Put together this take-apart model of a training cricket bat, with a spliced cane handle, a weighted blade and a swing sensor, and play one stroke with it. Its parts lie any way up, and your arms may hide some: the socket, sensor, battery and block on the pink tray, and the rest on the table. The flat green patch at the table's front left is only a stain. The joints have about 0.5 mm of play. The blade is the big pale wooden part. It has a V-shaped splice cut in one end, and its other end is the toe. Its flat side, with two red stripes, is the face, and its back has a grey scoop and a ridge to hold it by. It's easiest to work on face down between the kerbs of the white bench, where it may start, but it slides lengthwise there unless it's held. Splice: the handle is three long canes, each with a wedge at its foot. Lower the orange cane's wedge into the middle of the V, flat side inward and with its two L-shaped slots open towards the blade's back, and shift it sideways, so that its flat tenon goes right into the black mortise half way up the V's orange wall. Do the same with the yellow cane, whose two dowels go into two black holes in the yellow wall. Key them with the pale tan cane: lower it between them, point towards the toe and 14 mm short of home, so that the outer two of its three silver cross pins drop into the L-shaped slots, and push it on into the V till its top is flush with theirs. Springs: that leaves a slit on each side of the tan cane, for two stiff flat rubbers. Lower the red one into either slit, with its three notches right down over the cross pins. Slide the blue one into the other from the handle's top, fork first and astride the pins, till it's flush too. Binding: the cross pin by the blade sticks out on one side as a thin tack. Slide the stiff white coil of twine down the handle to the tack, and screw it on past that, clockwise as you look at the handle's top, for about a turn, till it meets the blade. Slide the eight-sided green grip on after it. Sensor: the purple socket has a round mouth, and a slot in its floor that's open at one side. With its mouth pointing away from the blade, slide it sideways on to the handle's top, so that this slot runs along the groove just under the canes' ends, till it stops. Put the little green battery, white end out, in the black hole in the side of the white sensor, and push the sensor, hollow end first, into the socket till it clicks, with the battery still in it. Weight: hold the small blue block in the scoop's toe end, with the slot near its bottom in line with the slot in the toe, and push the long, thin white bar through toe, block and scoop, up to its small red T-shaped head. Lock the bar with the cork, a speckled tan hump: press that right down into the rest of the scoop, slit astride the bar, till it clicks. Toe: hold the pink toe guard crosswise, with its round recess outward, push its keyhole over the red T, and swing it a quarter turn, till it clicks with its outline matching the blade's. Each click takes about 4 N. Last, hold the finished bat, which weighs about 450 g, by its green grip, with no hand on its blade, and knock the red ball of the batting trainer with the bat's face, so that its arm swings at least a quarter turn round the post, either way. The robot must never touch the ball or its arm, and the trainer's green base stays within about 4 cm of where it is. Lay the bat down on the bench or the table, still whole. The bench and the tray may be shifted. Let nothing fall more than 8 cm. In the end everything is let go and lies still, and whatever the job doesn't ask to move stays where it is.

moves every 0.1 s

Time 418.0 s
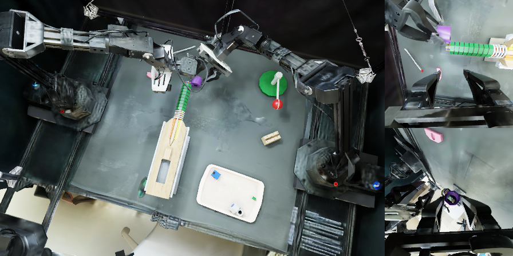C575 R502706346431555453569570480035 L481702345520598504488507401060

R496506502
R497506502
R498506502
R499506502
R499506502
R499506502
R499506502
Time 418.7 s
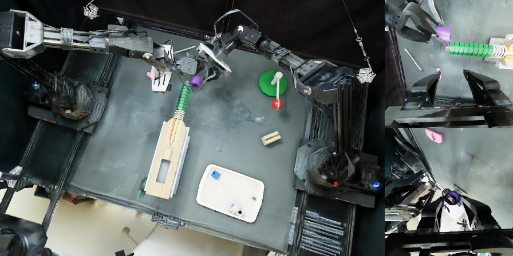C575 R501706347431555453569570480035 L481702345520598504488507401060

R499506502
R499505501
R499503501
hold
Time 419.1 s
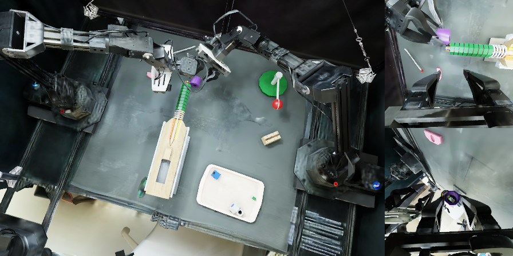C575 R501707347431555453569569480035 L481702345520598504488507401060

hold
hold
hold
R501500499
R501500498
R501500498
R501500498
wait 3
R501498499
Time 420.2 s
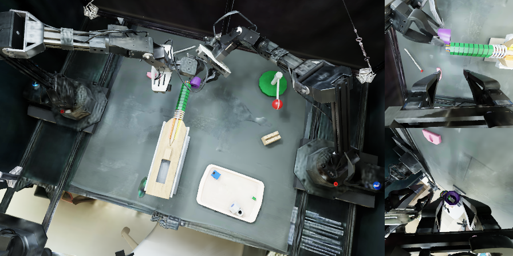C575 R501708347431555453570569479035 L481702345520598504488507401060

R500497500
R500497500
R500497500
R500497501
R500497501
R500497500
R500497500
R500497501
R500497501
R500497500
R500497500
R500497501
R500497501
R500497501
R500497501
R500496501
R500497501
R500497501
R500497501
R502497500
R504497500
R504497499
R505498500
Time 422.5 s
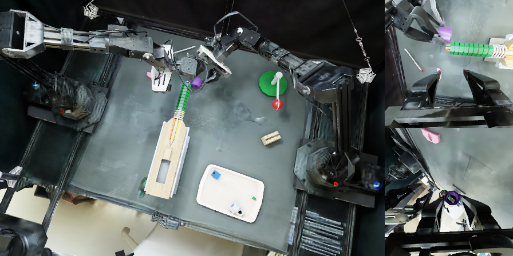C575 R502708346431555453570569480035 L481702345520598504488507401060

R502497501
R500497501
R499497502
R499497502
R498497503
R498497503
R498497504
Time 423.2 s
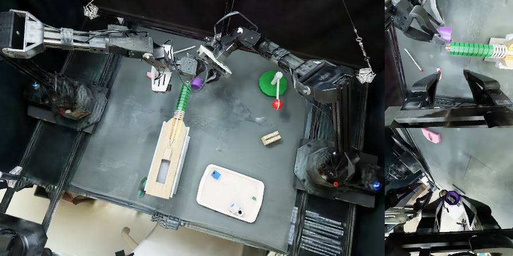C575 R502708346431555453569569480035 L481702345520598504488507401060

R498498503
R499498502
R499499502
R499498502
R499499502
R499498502
R499499502
R499498502
R499499502
R499498502
R499499502
R499498502
R499499502
R499498502
R499499502
R499498502
R499499502
R499498502
R499499502
R499498502
R499499502
R499498502
R499499502
R499498502
R499499502
R499498503
R499498503
R498498504
R498498504
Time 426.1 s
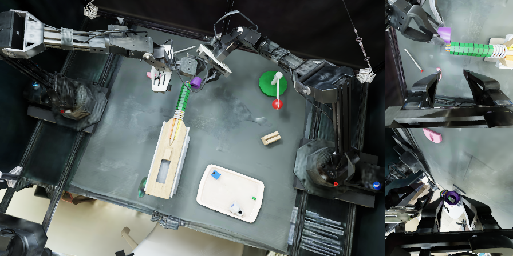C575 R502707346431555453569569480035 L481702345520598504488507401060

R498499503
R498501503
R498501503
R498502503
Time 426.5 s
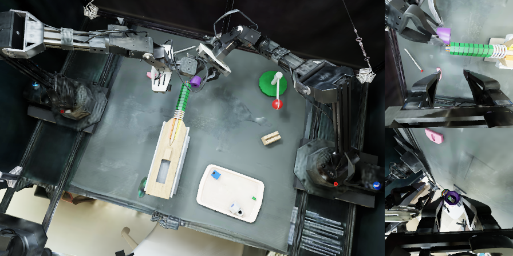C575 R501706347431555453569570480035 L481702345520598504488507401060

R498503503
R497503502
R497504502
R497504502
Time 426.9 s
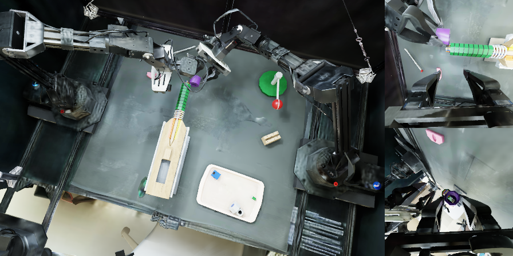C575 R501706347431555453569570480035 L481702345520598504488507401060

R497504501
R497504501
R498504502
R498504501
R498504501
R498504501
R498504501
R498504501
R498504501
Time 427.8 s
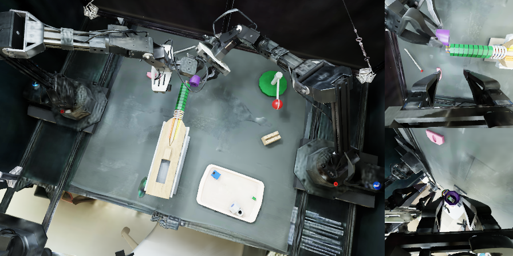C575 R500706347431555453569570480035 L481702345520598504488507401060

R499503500
R499502500
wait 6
R500500500
hold
R499499500
R499499499
hold
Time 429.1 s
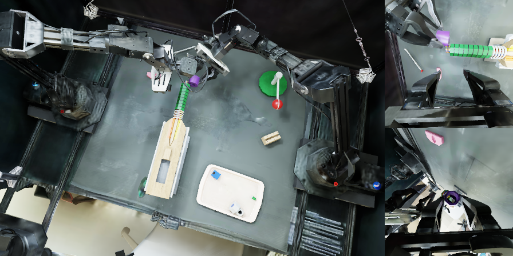C575 R500707347431555453569569480035 L481702345520598504488507401060

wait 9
R500500500
R498500501
R497500501
R497500501
R496501501
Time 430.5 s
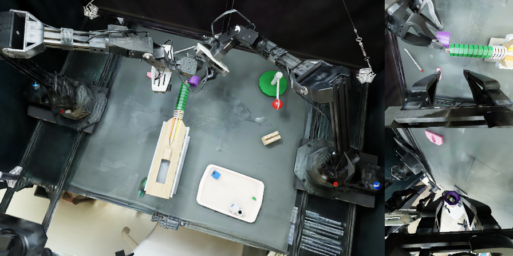C575 R499707347431555453569569479035 L481702345520598504488507401060

R495500501
R495500501
R495500501
R495500501
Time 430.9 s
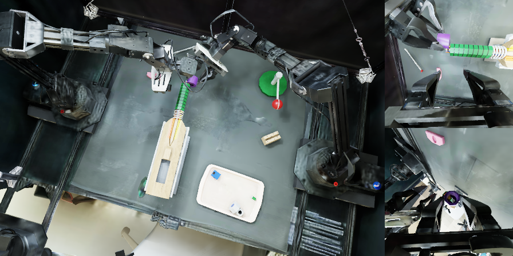C575 R498707347431555453569569479035 L481702345520598504488507401060

R495500502
R496500502
R496500502
R497500501
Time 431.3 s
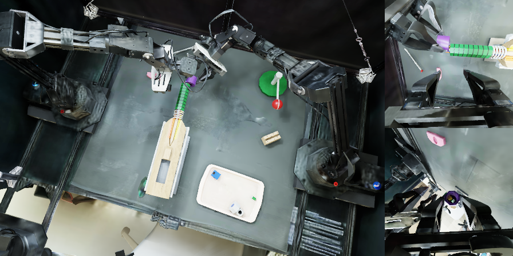C575 R497707348431555453569569479035 L481702345520598504488507401060

R497499501
R498499501
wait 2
R498500501
R496500501
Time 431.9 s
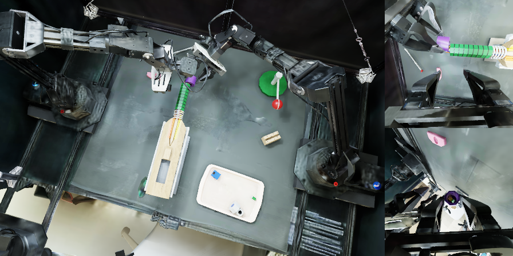C575 R497707348431555453569569479035 L481702345520598504488507401060

R496500501
R496499501
R496500501
R496500501
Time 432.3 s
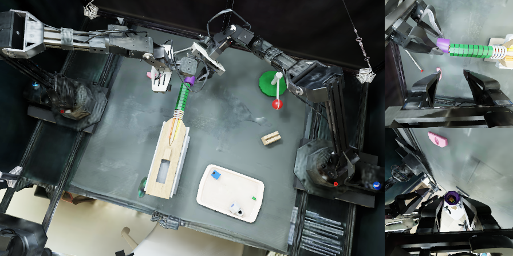C575 R496707348431555453569569479035 L481702345520598504488507401060

R496500501
R496499502
R495500501
R496500501
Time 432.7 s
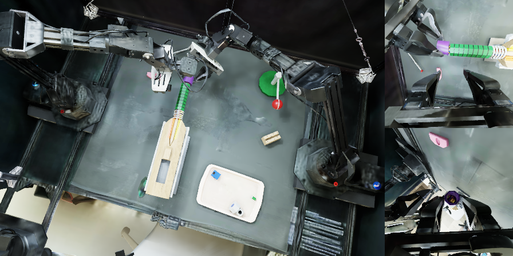C575 R494707349431555453569569479035 L481702345520598504488507401060

R496500501
R496499501
R496499501
R496499501
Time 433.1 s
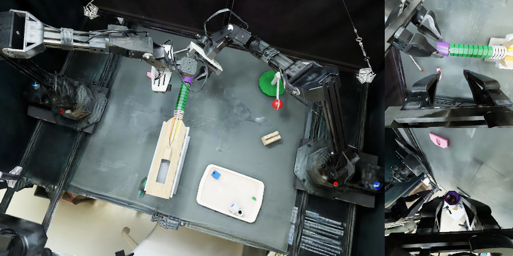C575 R494707349431555453570569479035 L481702345520598504488507401060

R496500501
R500500500
R500500500
hold
hold
R501499500
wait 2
R502500500
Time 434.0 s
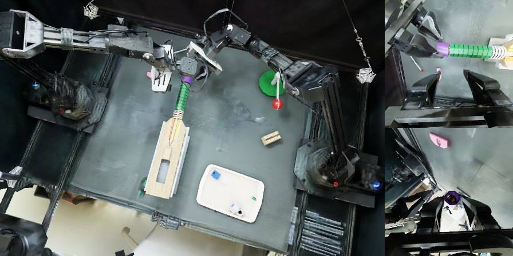C575 R494708349431555453569569479035 L481702345520598504488507401060

R502500500500500500505
hold
R501498499500500500514
R501498500500500500510
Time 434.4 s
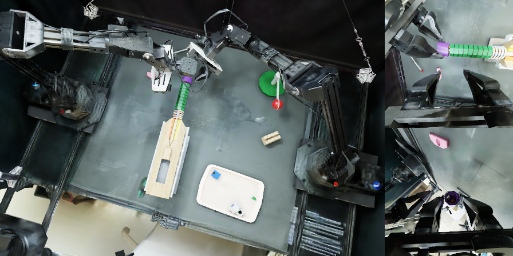C575 R494708349431555453569569479042 L481702345520598504488507401060

R501498500500500500506
R501498500
R501498500
R501498500
R501498500500500500506
R501498500500500500506
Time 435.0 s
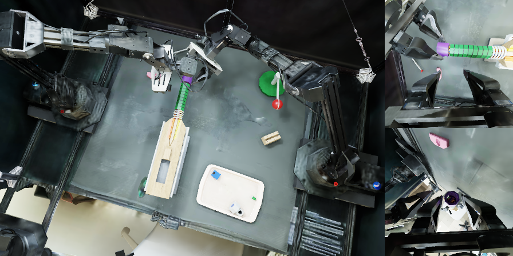C575 R494708349431555453569569479049 L481702345520598504488507401060

R501498500
R501498500
R501497501
R500497500
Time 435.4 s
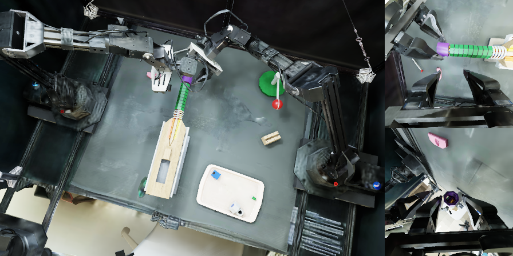C575 R494708348431555452570569479050 L481702345520598504488507401060

R503493503
R507491505
R512486509
R517483514
R514486513
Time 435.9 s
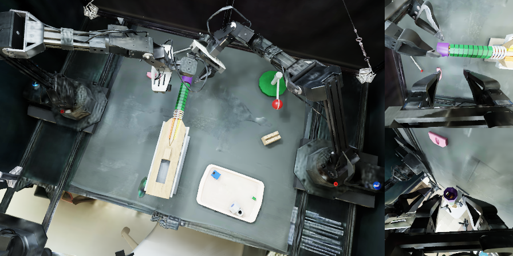C575 R497706350432555452570568479050 L481702345520598504488507401060

R508491509
R502493505
R501494503
R501494503
R500494503
R500494503
R500494503
R500494503
R500494503
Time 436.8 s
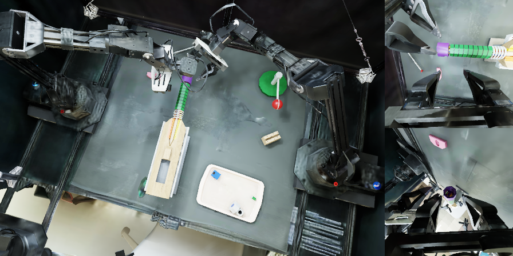C575 R498705351432555452570568478050 L481702345520598504488507401060

R500494503
R500496502
R500497502
hold
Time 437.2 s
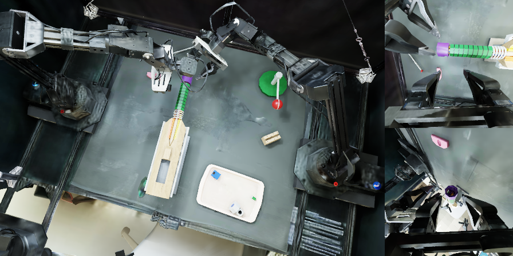C575 R498704351431555452569569479050 L481702345520598504488507401060

hold
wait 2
R511493502501499499500
R521486504
R528485493502496497500
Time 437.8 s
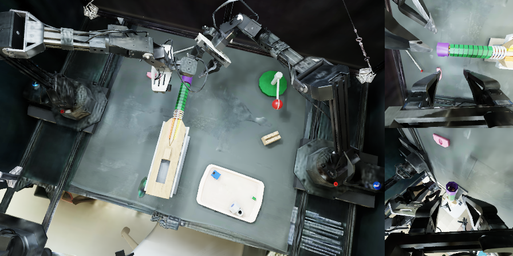C575 R502699352432556453570569481050 L481702345520598504488507401060

R530490480502494496500
R529493468502491495500
R519498475501494496500
R518501473501493495495
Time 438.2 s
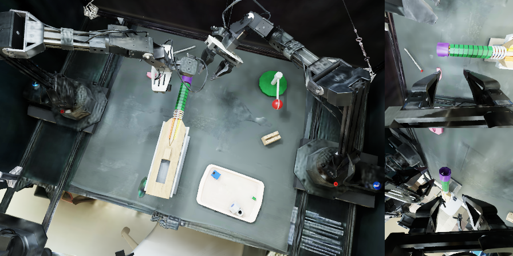C575 R511695346438561451574566489050 L481702345520598504488507401060

R521503467501491494494
R524501462502489494500
R515503470501492495500
R515505469501492495500
